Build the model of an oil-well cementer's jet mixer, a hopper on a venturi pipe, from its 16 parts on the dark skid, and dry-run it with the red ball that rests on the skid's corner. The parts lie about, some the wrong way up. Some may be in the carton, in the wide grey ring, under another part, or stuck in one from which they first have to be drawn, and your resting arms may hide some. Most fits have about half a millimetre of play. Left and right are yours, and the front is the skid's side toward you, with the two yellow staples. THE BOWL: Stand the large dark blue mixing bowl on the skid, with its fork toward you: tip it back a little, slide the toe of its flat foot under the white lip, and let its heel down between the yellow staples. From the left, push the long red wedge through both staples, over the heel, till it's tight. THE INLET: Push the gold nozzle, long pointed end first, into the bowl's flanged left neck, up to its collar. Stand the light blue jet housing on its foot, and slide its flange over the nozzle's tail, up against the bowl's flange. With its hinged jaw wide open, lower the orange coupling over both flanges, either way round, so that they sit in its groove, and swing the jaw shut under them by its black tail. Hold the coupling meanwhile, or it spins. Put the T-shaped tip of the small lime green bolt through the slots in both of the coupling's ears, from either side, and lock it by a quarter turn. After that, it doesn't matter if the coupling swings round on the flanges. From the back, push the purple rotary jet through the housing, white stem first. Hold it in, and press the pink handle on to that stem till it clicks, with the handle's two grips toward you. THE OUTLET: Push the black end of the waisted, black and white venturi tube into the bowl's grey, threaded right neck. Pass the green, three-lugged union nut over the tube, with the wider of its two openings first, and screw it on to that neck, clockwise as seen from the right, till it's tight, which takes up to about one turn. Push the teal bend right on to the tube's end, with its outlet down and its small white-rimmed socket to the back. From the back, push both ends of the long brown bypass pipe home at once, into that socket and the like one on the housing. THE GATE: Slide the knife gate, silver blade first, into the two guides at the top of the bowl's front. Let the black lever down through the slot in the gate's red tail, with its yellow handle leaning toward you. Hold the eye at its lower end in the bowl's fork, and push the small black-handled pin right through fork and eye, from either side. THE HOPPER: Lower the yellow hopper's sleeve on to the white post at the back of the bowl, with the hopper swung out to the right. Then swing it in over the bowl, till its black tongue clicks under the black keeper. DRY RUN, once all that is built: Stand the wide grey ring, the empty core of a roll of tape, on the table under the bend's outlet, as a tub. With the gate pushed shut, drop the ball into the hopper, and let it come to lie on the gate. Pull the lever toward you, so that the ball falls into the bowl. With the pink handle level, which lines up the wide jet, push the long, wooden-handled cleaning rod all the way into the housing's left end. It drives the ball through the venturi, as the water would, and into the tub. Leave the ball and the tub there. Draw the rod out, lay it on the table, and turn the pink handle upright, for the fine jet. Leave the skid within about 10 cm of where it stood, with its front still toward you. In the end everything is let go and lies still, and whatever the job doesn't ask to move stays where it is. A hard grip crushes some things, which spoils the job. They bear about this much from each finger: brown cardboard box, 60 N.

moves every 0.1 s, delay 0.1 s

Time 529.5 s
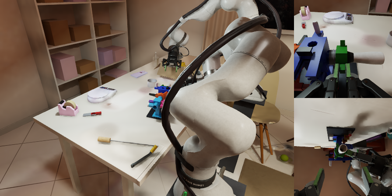C529 R540618573483551416598503483071e631505588 L535630523410535527529501596011e590532411

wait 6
L498498498498499493490
L497496497496500485490
L496494497493500478490
L495492497490500471490
L494491496488499468490
L494490496487501467490
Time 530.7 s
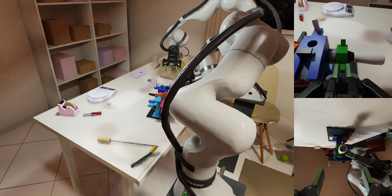C529 R540618573483551416598503483071e631505588 L535630523415546526529499596011e586527411

L495492494486502467490
L496492495486503467490
L494490497487503468490
L492492496488502469490
L492493496488502470490
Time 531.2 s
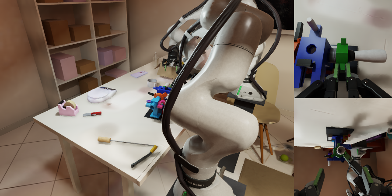C529 R540618573483551416598503483071e631505588 L533627522440578515527502596011e568514410

L491495495488502471490
L490495496488502471490
L489496496488502471490
L489497496488502472490
L489498496488502472490
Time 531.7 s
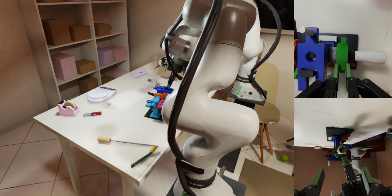C529 R540618573483551416598503483071e631505588 L531624522472596506529503596011e554509411

L488499497488502472490
L488499497487503472490
L487500497487503472490
L487501497487503471490
L487502497487503471490
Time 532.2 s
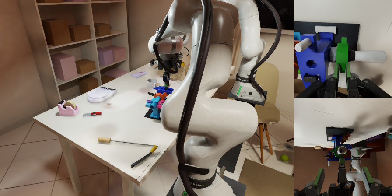C529 R540618573483551416598503483071e631505588 L529623523505600496530503595011e543512416

L487503497487504471490
L486504498488504471490
L486505498488504471490
L488505497491504478490
L488506497491505478490
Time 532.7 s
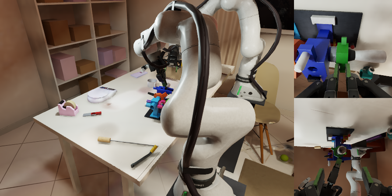C529 R540618573483551416598503483071e631505588 L527622524537592484531504595011e531522424

L487507497491505476490
L488507497493505480490
L489507497495505485490
L490507496498505492490
L491507496499505495490
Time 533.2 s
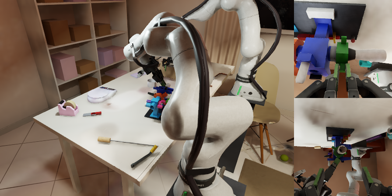C529 R540618573483551416598503483071e631505588 L525622524554581477532505595011e523534430

L491507496500504496490
L491507496500504497490
L491507496500504497490
L491507496500504497490
L491507496500504497490
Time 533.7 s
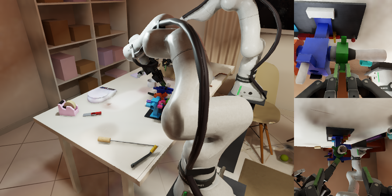C529 R540618573483551416598503483071e631505588 L525622524555580476533506594011e522536430

L491507496500503497490
L491507496500503497490
L491507496501503497490
L496503498500502498490
L500500500500500500490
L500500500500500500515
L500500500500500500515
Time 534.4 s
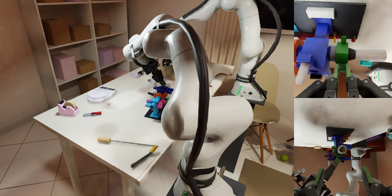C529 R540618573483551416598503483071e631505588 L525622524555580476533506594011e522536430

L499500500501500500515
L496500503502500500507
L494498505503500500500
L494498506503500500500
L495498506503500500500
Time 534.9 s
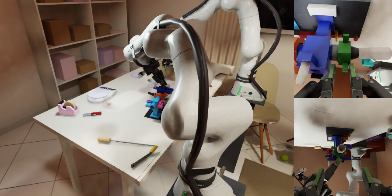C529 R540618573483551416598503483071e631505588 L526623523555579474533508594026e522536431

L496499506503500500500
L498500505
L499501504
L500501503
L496494503
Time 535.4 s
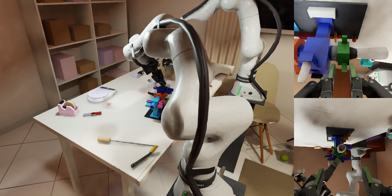C529 R540618573483551416598503483071e631505588 L525622524554580476533506594026e522536430

L492488505
L485476508
L479467510
L481470509
R496501487502502498500 L481475497500499500500
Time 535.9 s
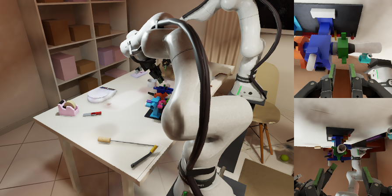C529 R540618573483551416598503483071e631505588 L522617525555581477533504594026e521536430

R493502474504503496500 L482480484501497501500
R489502461505505494500 L483479471502497501500
R490501467505504495500 L489482473502498501500
R490500465505505495500 L489486465505497501500
R489500465506506494500 L488493459507495502500
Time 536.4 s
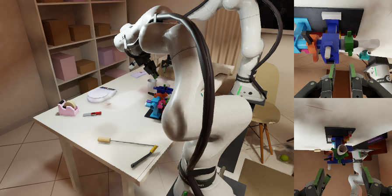C529 R537619564484555418598501481071e632503584 L513607522554582482531500595026e519529425

R488501461506508493500 L485499451509494502500
R491501469505506495500 L491499455507495501500
R491501466505506495500 L492498452508495501500
R489501466505507494500 L492498453510495501500
R487501461506508493500 L489499450511494501500
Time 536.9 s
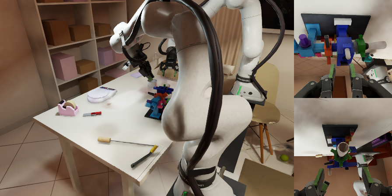C529 R534619551483562423597496475071e632501577 L505606511552585494526492596026e521513413

R490500469505506495500 L494499459509495500500
R489500466505507495500 L493498458509494500500
R489500465505508495500 L491498458511494500500
R487501461505508494500 L488499455512493501500
R490501468504506495500 L492498463510495500500
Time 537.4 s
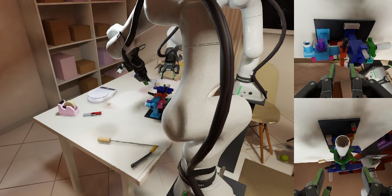C529 R530620539482568429595493468071e632500572 L498606497549587507520480596026e524502399

R493500479502505497500 L492497462510495500500
R495500492501504498500 L491496462511494500500
R497500499500503499500 L487497459513494501500
R497499500 L491497466510495500500
R498499499 L491496464511495500500
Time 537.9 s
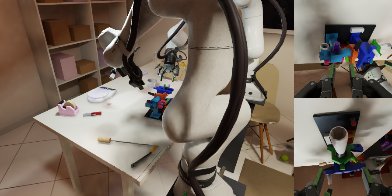C529 R529620532481571432593491465071e632500569 L491607484547585522514468594026e525495385

R498499499 L490496464512494501500
L486497461513493501500
L491497469510495500500
L490496467511495500500
L488495467512495501500
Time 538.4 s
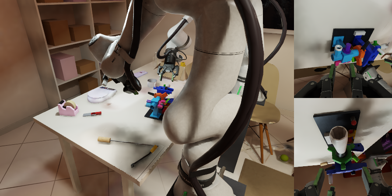C529 R528620532481571432593490464071e632499568 L484607471544582536509457590026e527492374

L486496465513494501500
L489496470511495500500
L491495474508496500500
L493495479506497500500
L493495483505498500500
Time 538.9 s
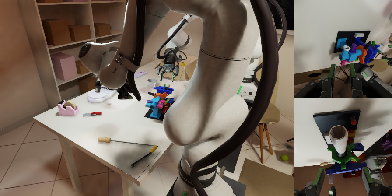C529 R528620532481571432593490464071e632499568 L478607459541578548504446584026e529490365

L494496485505498500500
L495497488504498500500
L497497490504498500500
L498496492503499499500
L498496493503499499500
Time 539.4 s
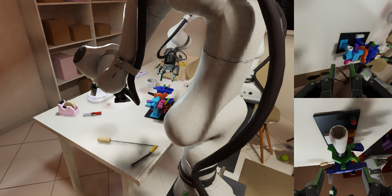C529 R528620532481571432593490464071e632499568 L475606453539576551503443582026e530490361

L497496493503499499500
L498496493503499499500
L499496495503499499500
L501496498
L503495500
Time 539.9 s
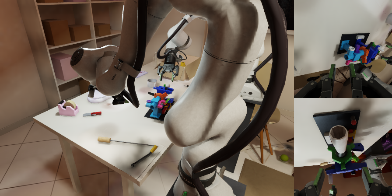C529 R528620532481571432593490464071e632499568 L474607450538576553503442581026e530490360

L503496502
L503496502
L503496502
L502496501
L502497501
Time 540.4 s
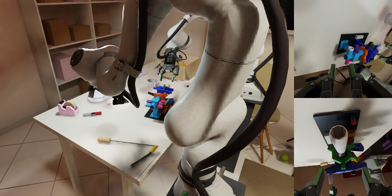C529 R528620532481571432593490464071e632499568 L474606450538575554502441581026e530490359

L502498500
hold
hold
hold
hold
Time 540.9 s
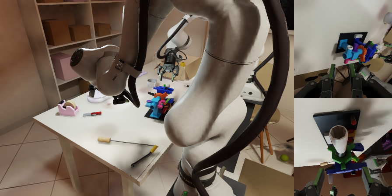C529 R528620532481571432593490464071e632499568 L474605450539574555502440580026e531490359

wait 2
R497509490499497504500
R494515483499495508500
R494517481499495508500
R493521480500497505500
R493521482500498503500
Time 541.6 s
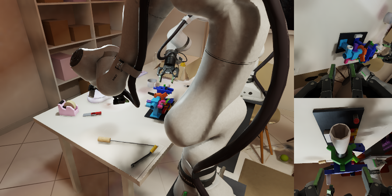C529 R528622529479569431594495467071e630500568 L474605450539574555502440580026e531490359

R492518484
R492516486
R493513490
R493511491
R493510492
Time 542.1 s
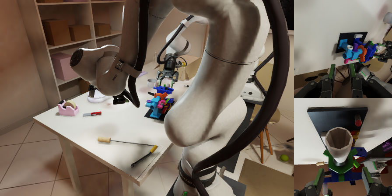C529 R527627524479569431595496468071e626503568 L474605450539574555502440580026e531490359

R493510491
R494511490
R494511490
R495509492
R496507495
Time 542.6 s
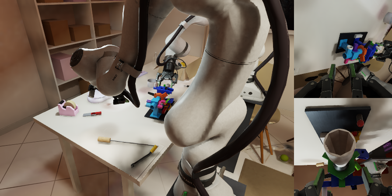C529 R526629522479569431595496468071e624504568 L474605450539574555502440580026e531490359

R496505497
R496504498
R496504498
R497504498
R498504497
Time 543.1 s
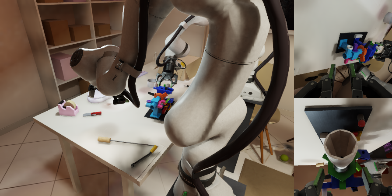C529 R525630521479569431595497468071e624505568 L474605450539574555502440580026e531490359

R498503498
R499502499
hold
hold
hold
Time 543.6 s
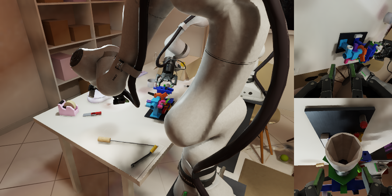C529 R524631520479569430595497468071e623506568 L474605450539574555502440580026e531490359

hold
R501499500500500500460
R501499500500500500460
R501499500500500500460
R501499500500500500460
R501499500500500500460
